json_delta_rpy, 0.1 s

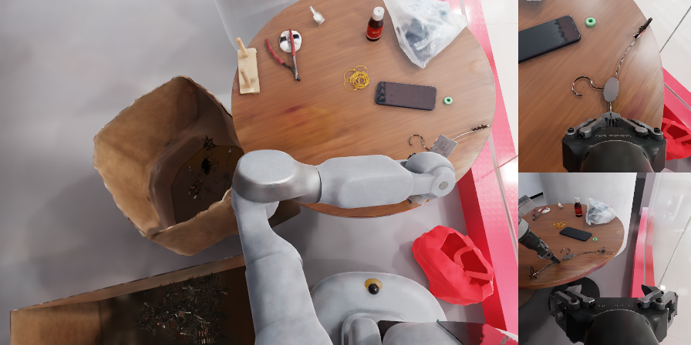R 295 -341 186, 77 23 -60, 29 -96 1, 102. L 467 -84 14, 35 -24 -90, -56 -83 0, 3. Camera 161 202 1040, 26 17 -95, 4 -99 -16

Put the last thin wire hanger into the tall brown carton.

{"left": {"position": {"x": -2.7, "y": 3.6, "z": 9.1}, "rotation": {"roll": 0.5, "pitch": 0.2, "yaw": -0.1}, "grip": 0.00}}
